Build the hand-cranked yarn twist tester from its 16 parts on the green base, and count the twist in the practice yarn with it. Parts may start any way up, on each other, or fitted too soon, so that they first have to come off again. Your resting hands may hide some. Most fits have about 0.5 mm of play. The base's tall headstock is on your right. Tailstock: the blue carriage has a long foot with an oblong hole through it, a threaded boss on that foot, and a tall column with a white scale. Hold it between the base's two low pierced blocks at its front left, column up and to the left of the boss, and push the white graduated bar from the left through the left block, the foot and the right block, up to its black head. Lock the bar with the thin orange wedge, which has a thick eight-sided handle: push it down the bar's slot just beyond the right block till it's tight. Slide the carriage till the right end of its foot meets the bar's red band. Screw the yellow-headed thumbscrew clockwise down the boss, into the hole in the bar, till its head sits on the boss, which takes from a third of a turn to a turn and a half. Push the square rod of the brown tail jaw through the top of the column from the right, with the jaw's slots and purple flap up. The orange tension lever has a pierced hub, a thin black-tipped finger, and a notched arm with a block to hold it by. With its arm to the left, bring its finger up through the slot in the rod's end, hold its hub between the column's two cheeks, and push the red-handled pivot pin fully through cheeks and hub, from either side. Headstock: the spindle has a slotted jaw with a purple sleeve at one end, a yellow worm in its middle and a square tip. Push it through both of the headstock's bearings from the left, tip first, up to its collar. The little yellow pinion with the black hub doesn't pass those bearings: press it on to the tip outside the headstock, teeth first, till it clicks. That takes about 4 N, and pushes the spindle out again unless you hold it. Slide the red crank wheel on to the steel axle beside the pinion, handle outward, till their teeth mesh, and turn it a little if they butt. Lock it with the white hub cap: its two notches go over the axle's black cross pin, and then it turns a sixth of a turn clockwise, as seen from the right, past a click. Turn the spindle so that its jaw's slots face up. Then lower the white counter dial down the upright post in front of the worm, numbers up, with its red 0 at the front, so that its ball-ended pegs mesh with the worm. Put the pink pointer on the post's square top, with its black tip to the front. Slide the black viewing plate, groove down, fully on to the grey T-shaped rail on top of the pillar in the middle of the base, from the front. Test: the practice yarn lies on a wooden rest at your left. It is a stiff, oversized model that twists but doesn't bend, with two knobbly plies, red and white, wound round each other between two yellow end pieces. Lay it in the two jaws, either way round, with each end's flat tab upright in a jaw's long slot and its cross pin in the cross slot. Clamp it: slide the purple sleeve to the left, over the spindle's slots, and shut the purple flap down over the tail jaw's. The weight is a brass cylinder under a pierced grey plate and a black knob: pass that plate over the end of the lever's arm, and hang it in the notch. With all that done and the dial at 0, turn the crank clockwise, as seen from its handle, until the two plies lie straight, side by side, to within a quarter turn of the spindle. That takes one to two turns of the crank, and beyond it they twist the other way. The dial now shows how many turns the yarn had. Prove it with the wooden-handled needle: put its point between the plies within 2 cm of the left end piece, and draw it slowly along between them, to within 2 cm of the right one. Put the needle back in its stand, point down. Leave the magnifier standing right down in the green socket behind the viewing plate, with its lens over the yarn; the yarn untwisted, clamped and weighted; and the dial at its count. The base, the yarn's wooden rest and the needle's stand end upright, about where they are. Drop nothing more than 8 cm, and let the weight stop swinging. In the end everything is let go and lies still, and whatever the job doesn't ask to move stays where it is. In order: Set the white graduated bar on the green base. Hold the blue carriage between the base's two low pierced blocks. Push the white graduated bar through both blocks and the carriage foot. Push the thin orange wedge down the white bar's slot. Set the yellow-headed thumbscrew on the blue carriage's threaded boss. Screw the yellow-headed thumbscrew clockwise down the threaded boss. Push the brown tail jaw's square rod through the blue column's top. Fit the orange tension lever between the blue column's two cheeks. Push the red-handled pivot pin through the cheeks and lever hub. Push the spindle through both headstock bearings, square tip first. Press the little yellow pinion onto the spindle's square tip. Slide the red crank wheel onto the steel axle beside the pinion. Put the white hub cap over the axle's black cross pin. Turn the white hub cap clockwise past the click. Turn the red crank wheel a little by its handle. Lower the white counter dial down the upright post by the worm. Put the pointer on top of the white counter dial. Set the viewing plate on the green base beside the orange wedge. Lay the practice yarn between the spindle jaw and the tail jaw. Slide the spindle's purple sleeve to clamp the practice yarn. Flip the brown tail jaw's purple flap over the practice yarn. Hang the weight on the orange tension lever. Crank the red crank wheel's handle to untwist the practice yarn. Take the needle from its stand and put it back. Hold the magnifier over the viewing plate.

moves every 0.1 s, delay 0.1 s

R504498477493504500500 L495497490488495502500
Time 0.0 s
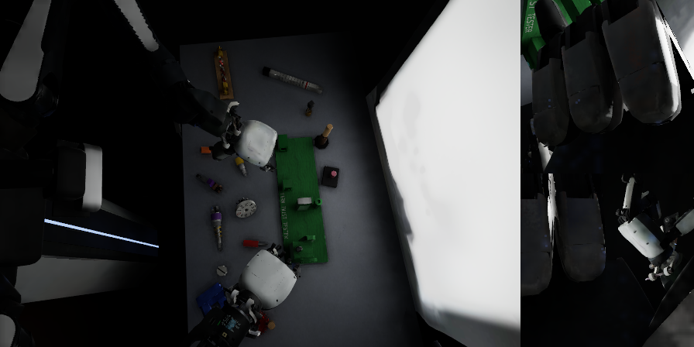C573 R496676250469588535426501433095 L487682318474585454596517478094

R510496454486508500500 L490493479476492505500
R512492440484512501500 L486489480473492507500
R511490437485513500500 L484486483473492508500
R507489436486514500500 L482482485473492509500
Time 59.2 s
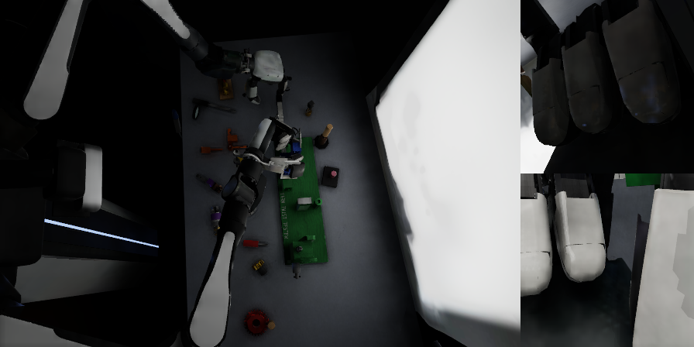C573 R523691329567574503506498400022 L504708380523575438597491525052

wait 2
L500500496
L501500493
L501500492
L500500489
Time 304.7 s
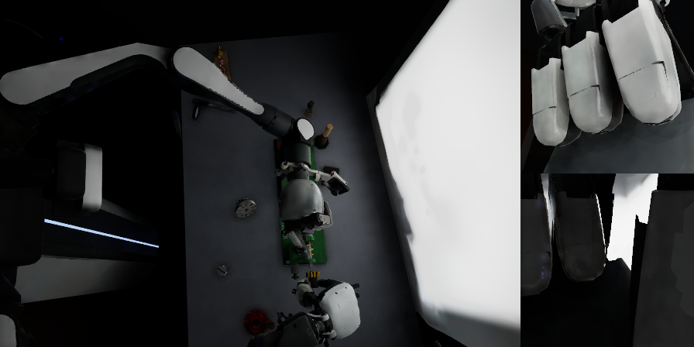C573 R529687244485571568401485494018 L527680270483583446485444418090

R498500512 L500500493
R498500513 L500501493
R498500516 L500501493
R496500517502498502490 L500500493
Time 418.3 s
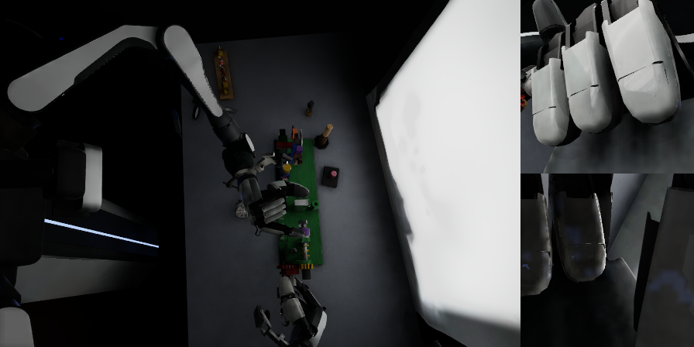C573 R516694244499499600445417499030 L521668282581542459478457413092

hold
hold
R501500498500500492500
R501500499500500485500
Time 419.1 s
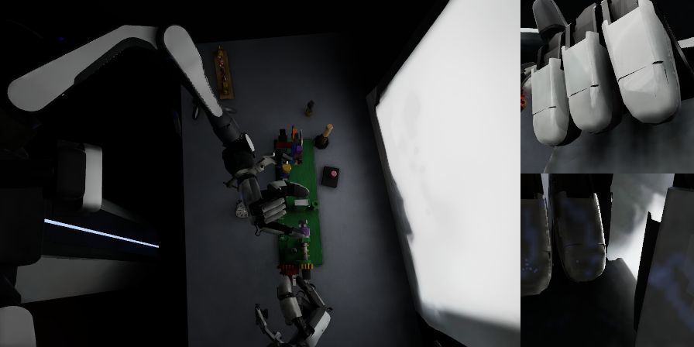C573 R518694244499499600424435499031 L521668282581542459478457413092

R494502499501499483500
R495502500501499483500
R495503501501499483500
R495503502501499483500
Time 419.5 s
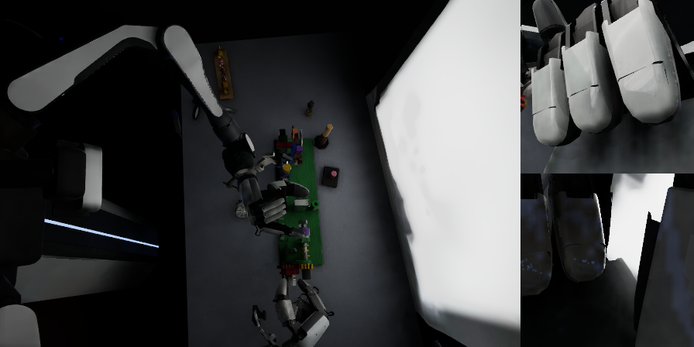C573 R518693243499500600410457499031 L521668282581542459478457413092

R495503502501499483500
R495503502502499483500
R495503502502499490500
R496505502
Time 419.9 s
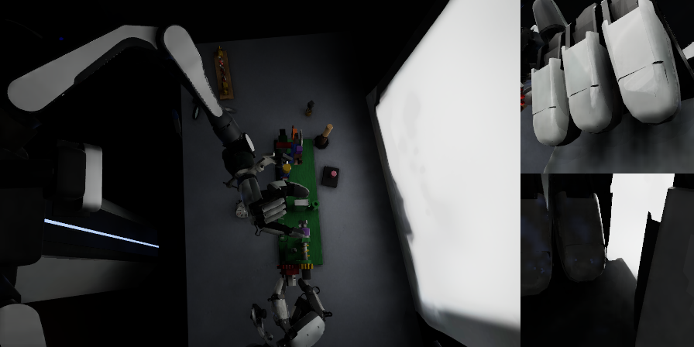C573 R517693244498498600402480497031 L521668282581542459478457413092

R499503500
hold
hold
hold
R500501500499500500467
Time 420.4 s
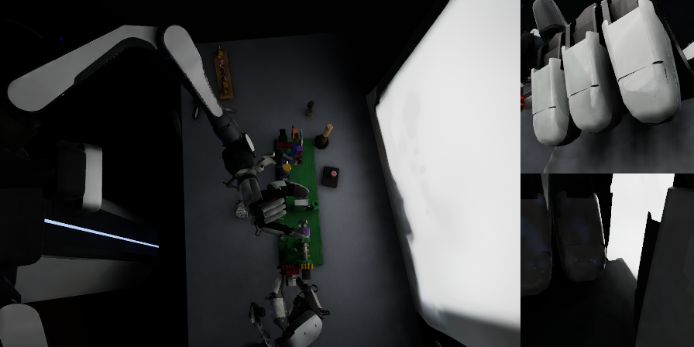C573 R516694244497498600402481497031 L521668282581542459478457413092

R500501500500500500467
R499500500500500501479
R499500500500500500480
R500500500500500500480
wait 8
R500500500500500505490
R499499500500500510490
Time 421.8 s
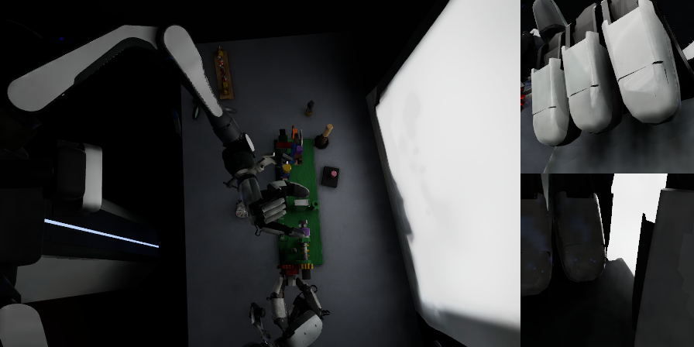C573 R516694244498498600402480497025 L521668282581542459478457413092

R500500500499500512490
R500499499498500512490
R501499499498500512490
R500499499499500513490
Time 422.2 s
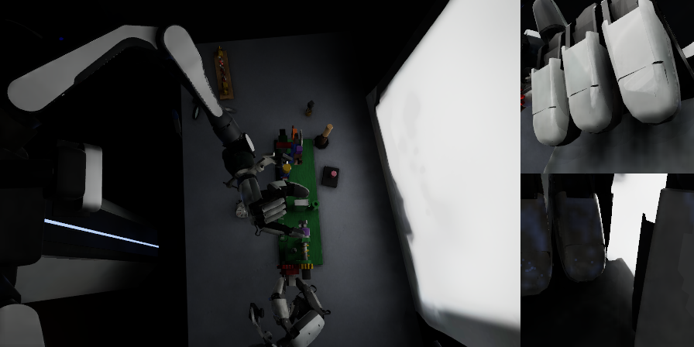C573 R516694244498497600407464498025 L521668282581542459478457413092

R501499500499500512490
R501499500499500512490
R500499500499500512490
R500499500499500512490
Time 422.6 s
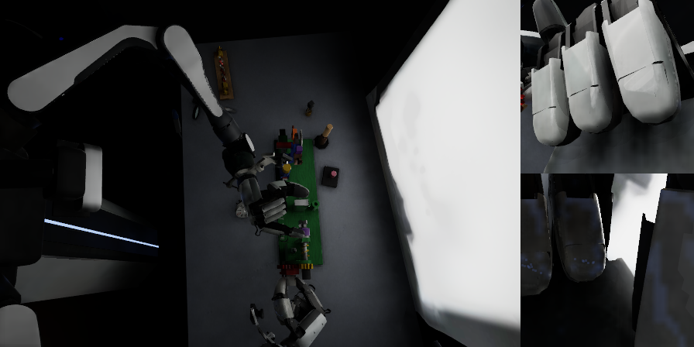C573 R516694244499498600414448498025 L521668282581542459478457413092

R500499500499500512490
R500499500499499512490
R499499500499499511490
R500499500499499510490
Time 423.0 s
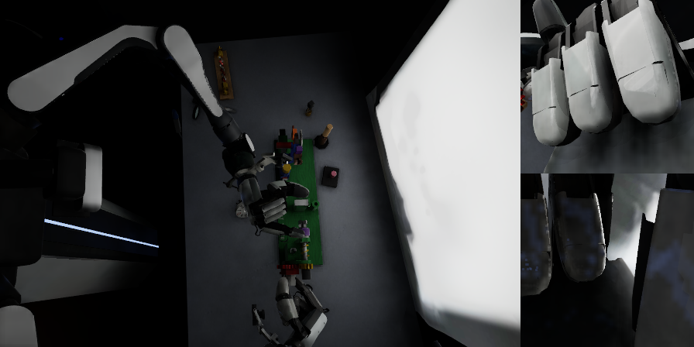C573 R516694244500498600428431498024 L521668282581542459478457413092

R500499500499499511490
R500498500499498510490
R500498500499498510490
R500498501500498510490
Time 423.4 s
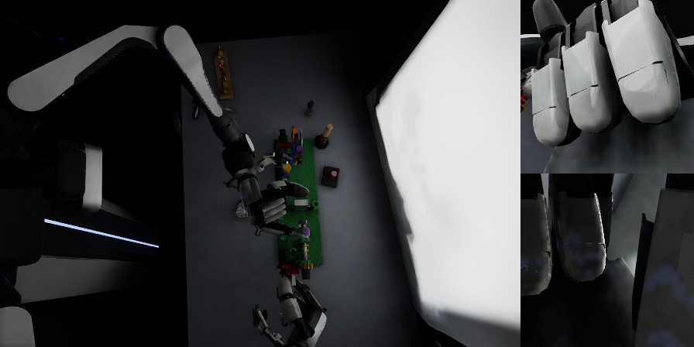C573 R516694244501499600439421500024 L521668282581542459478457413092

R500498502501498505490
R499498502
R498498501
R498499501
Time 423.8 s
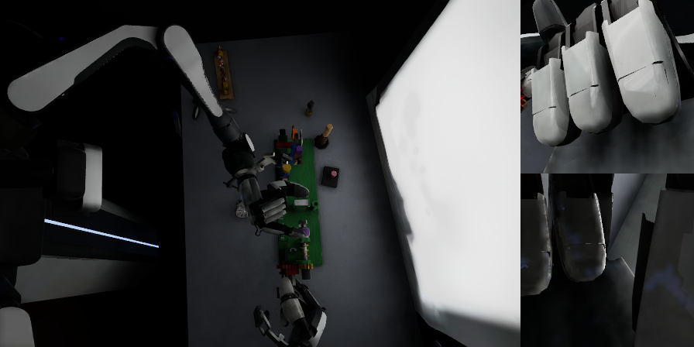C573 R516694244500499600444417499024 L521668282581542459478457413092

R498499502
R498499502
R498499501
R498499501
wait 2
R500499500500500504490
R500500500500500507490
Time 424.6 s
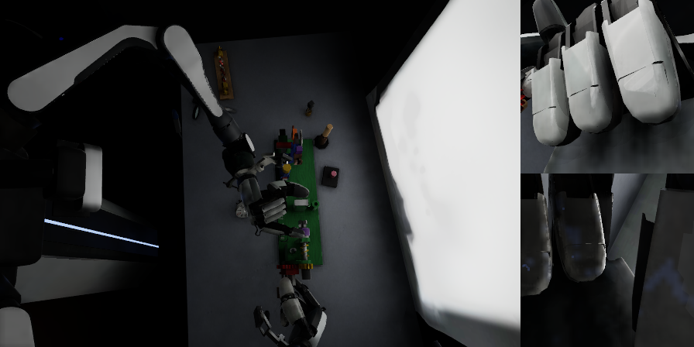C573 R516694244501499600447415499024 L521668282581542459478457413092

R500499500500499507490
R500500500500498507490
R500500500500498507490
R499499501500499508490
